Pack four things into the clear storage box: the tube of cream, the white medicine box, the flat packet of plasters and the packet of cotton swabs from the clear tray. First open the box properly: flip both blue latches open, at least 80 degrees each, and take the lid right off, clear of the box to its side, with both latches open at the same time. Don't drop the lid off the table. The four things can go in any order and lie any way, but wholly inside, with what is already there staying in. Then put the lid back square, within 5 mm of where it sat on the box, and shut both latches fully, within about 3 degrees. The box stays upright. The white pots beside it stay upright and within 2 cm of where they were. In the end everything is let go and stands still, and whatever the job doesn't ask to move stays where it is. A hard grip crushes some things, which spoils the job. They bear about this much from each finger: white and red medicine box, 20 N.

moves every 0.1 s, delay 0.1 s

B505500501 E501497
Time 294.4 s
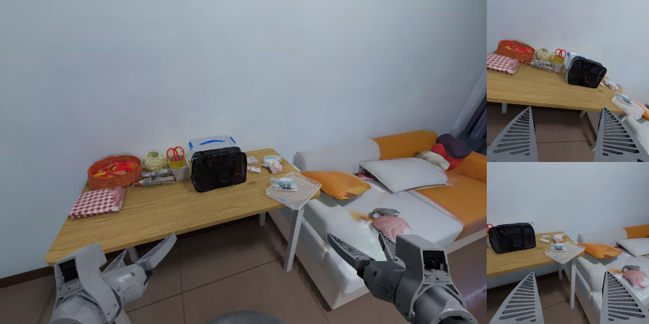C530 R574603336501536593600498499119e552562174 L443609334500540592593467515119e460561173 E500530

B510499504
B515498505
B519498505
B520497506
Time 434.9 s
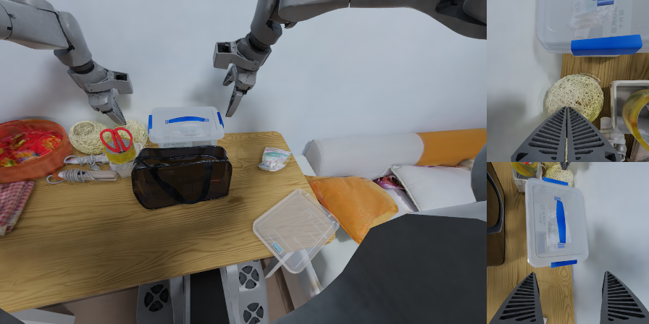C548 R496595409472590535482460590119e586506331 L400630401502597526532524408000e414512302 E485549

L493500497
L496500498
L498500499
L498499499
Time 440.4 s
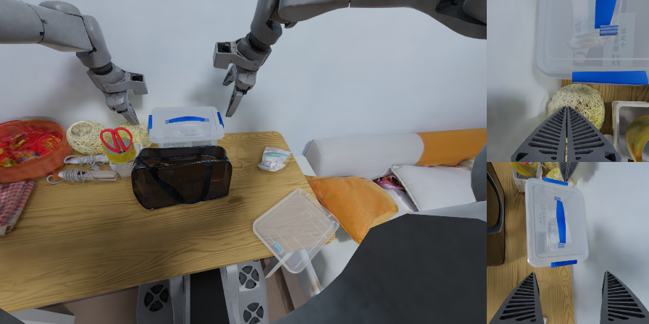C548 R496595409472590535482460590119e586506331 L410631405502597525532524408005e421514306 E485549

L488488497499491503521
L488492497499488504500
L491495497499489504500
L495497499500494503500
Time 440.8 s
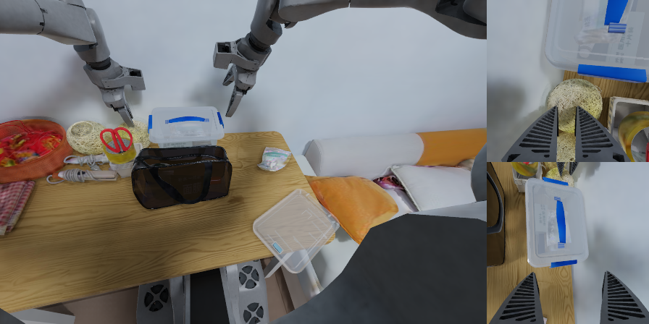C548 R496595409472590535482460590119e586506331 L407628403495597523542523412031e421511306 E485549

L496497500500495502500
L494497499500494502500
L493497499500493503500
L494496499499492503500
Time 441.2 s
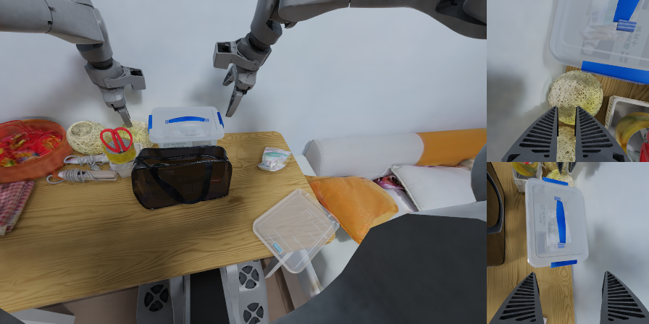C548 R496595409472590535482460590119e586506331 L405628402491597522549524416031e423510306 E485549

L495496499499493503500
L497499499500496502500
hold
hold
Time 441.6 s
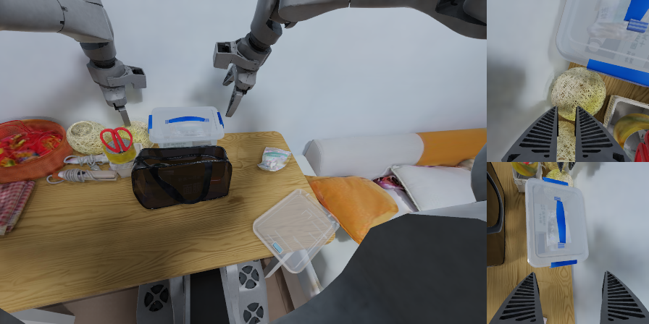C548 R496595409472590535482460590119e586506331 L404627402486597520553525419031e426510307 E485549

L498499500
L498499500
L498498501
L498498501
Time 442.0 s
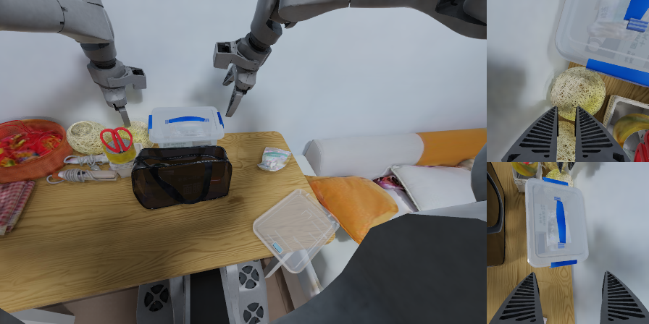C548 R496595409472590535482460590119e586506331 L404627402486597520554525419031e426510307 E485549

hold
hold
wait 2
L498504491
L496506485500501500500
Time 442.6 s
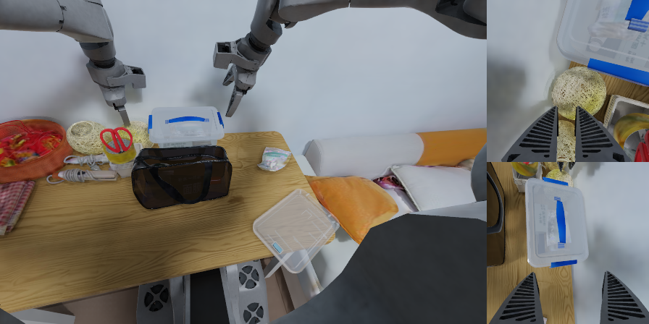C548 R496595409472590535482460590119e586506331 L403627401486597521554525420031e425510307 E485549

L495504487
L495504490
L496506490
L496506490499501500500
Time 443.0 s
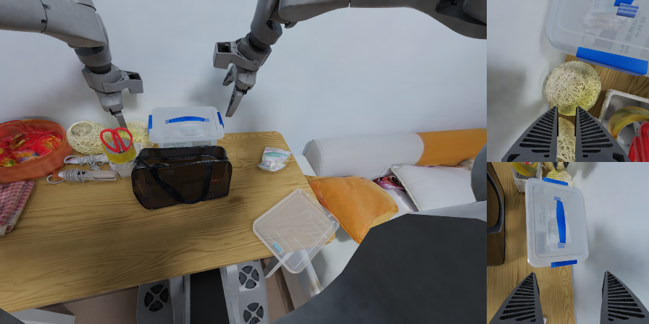C548 R496595409472590535482460590119e586506331 L402629396486597521553525419031e418507304 E485549

L496505492
L499505497
L500506500
L500507500
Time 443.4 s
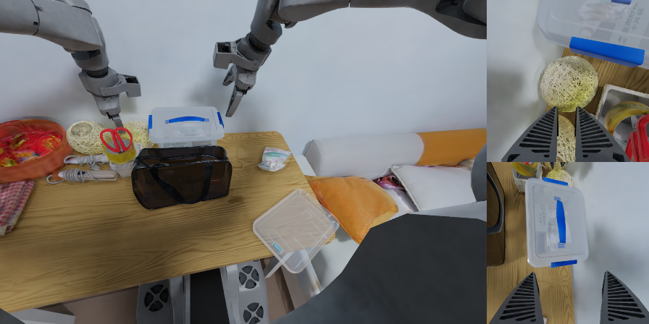C548 R496595409472590535482460590119e586506331 L401630394486597520553525419031e416507303 E485549

L501508500
L502508500
L503506500
L503503501
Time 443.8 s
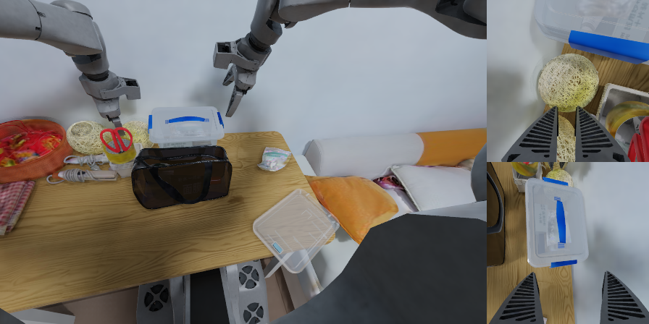C548 R496595409472590535482460590119e586506331 L400633394486597520553525419031e416509303 E485549

L503502501
L503502501
L503502500
L503502500
L502501500
hold
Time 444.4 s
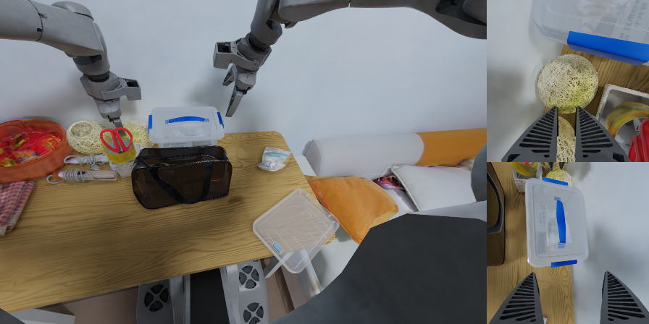C548 R496595409472590535482460590119e586506331 L401633394486597520553525419031e416509303 E485549

L500502500
L498504500
L498504500
L498504501
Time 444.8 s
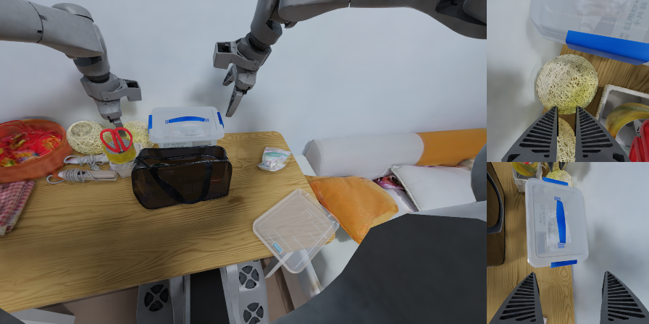C548 R496595409472590535482460590119e586506331 L401634394486597520553524418031e416509303 E485549

L499504502
L500504502
L500503501
L500503501
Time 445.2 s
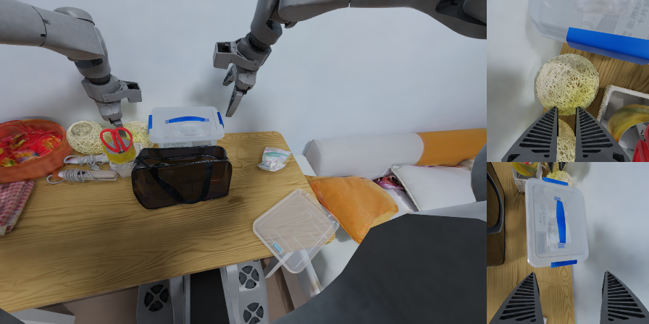C548 R496595409472590535482460590119e586506331 L401636395486597520553524419031e417511304 E485549

L500503502
L500504502
L501504501
L500500500
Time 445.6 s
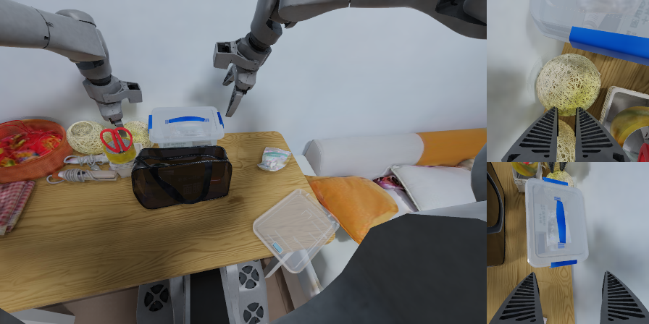C548 R496595409472590535482460590119e586506331 L400636396486597521553525419031e418512304 E485549

L500500500
hold
hold
hold
